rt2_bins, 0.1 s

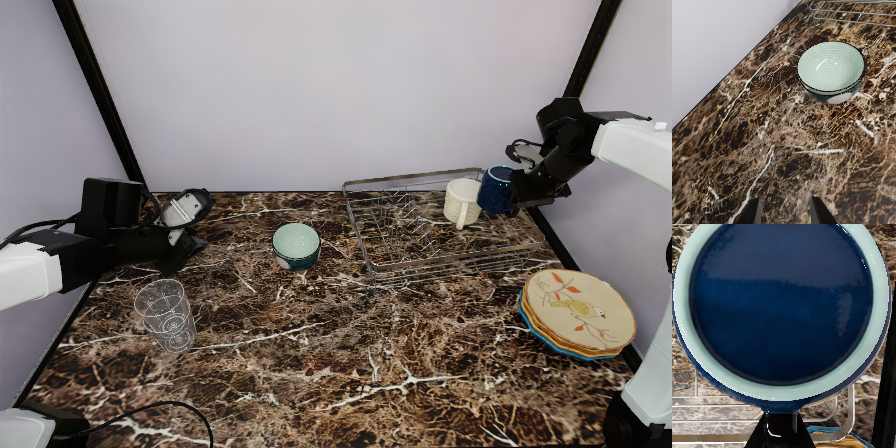R 444 -371 187, 43 7 -90, 16 -99 0, 13. L 334 272 191, 72 -37 -58, -64 -69 -35, 32. Camera -179 20 667, 76 -1 -65, -1 -100 0

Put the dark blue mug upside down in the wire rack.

0 130 127 126 128 124 130 255 128 128 128 128 128 128 167
